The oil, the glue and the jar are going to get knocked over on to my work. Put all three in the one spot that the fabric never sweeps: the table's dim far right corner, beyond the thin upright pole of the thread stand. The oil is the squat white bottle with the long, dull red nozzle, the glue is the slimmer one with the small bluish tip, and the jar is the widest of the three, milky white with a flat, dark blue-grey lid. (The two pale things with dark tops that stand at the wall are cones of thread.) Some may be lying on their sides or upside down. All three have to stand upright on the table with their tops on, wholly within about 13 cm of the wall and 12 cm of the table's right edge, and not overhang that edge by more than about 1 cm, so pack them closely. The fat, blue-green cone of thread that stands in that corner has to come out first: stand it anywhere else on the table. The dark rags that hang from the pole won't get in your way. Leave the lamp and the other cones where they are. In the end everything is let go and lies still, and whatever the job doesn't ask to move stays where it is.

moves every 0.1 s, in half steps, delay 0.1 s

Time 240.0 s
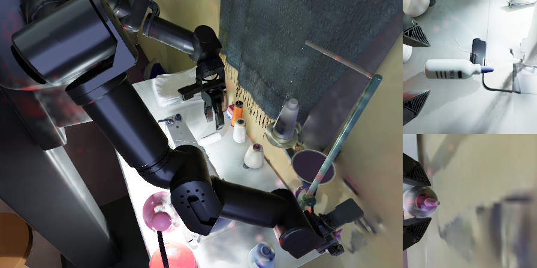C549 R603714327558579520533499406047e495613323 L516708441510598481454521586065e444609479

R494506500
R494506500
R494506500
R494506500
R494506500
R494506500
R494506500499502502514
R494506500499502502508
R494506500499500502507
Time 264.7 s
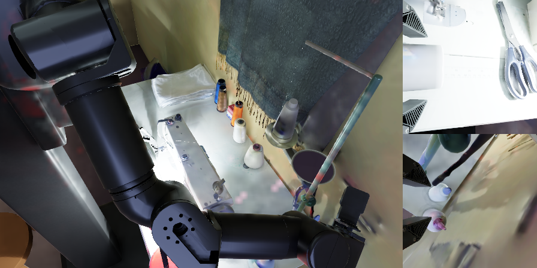C549 R587692325527584547586500449045e489606300 L450724405535589470412520457089e365615452

L500500500500500500460
L500500500500500500460
L500500500500500500460
L500500500500500500460
L500480500
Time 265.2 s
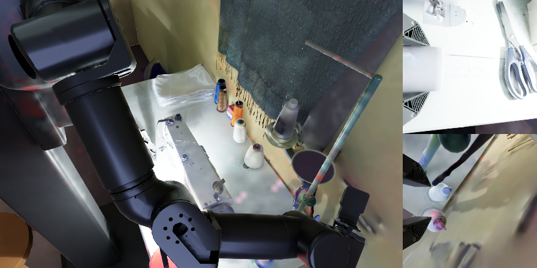C549 R588692325528584547586500449045e489606300 L450724405535589470412520457064e365615452

L500460500
L498446499
L496440500
L496462499
L496488499
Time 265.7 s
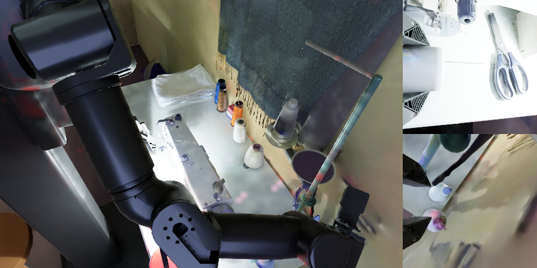C549 R588692325528584547586500449045e489606300 L451714405536589470412521456064e362612453

L493502502
L495502502
L496500500
L497500501
hold
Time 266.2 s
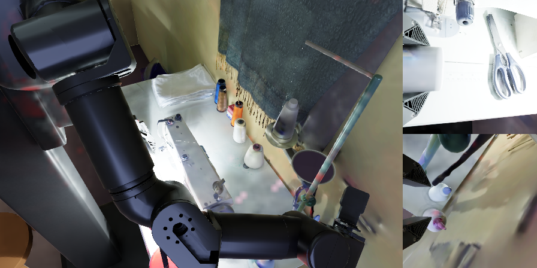C549 R588692325528584547586500449045e489606300 L451713405535589470412520456064e361612454

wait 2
R473492509506500502540 L505494521509512495490
R444484517510498506540 L510488545514522491490
R451494509507498505540 L512490535511516494490
R456496508507498505523 L514490536511518494490
R450490517509500506511 L516486541513524490490
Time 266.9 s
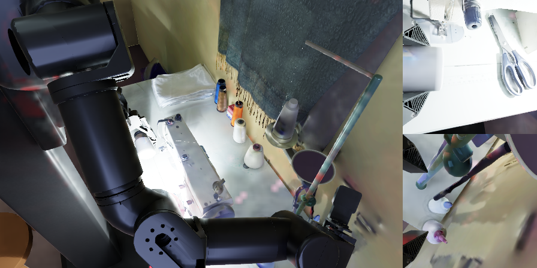C549 R581689327526582551586504450083e483607297 L451712411536589473409526467064e361611459

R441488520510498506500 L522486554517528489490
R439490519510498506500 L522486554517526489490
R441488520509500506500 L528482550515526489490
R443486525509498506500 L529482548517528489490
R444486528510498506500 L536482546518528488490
